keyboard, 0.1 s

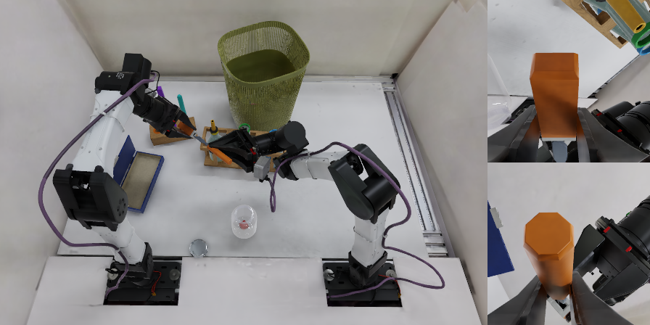R -82 683 433, -91 -14 -38, 2 -96 29, 15. L -158 698 503, 48 85 22, 56 -49 67, 20. Camera 940, -1 87 50, 100 1 0

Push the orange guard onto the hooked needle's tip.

R> x15 L> d1 r2 s2 x20
